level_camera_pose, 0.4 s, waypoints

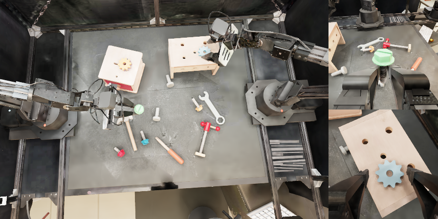R 162 764 418, -63 73 26, 36 -3 93, 59. L -100 735 171, 90 43 -4, -5 1 -100, 9. Camera 931, 0 97 23, 100 0 0
R541691355437573526536497593059 L475684293590543496495501400009

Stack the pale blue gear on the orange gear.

R543693355438574527538497593060 L475684293590543496495501400000
